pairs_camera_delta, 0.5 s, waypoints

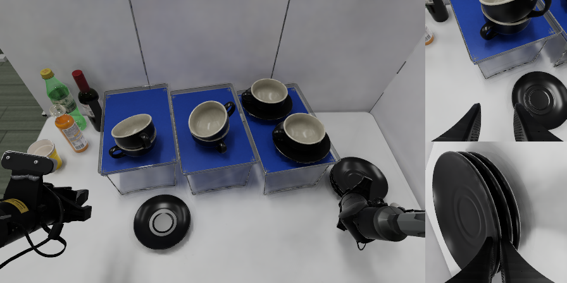R 380 152 736, 40 -5 91, -38 90 21, 5. L -262 100 513, 13 -6 99, 98 15 -13, 29. Camera 732, 0 -61 -79

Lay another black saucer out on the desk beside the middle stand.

R: position x=-4 y=-11 z=-29 rotation rx=+8.7 ry=+4.9 rz=-2.9 grip=-5 | L: rotation rx=+0.0 ry=+0.1 rz=+0.0 grip=+1
